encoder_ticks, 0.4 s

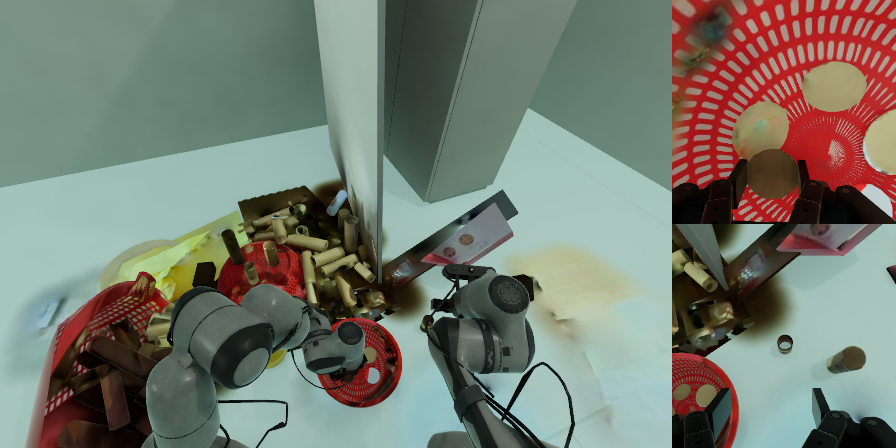R joints -4 -60 4 -163 2 126 4, 349 -311 370, 40 -5 -91, -12 -99 0, 70. L joints -12 20 -30 -147 35 162 -100, 286 -22 14, 1 0 -100, 42 -91 0, 45. Camera -78 8 1180, 69 1 -73, 0 -100 -1
2003,1364,2092,194,2066,3484,2095,70,1911,2281,1702,376,2446,3890,910,45

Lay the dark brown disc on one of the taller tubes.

2003,1364,2092,194,2066,3484,2095,70,1920,2268,1689,365,2435,3888,916,5
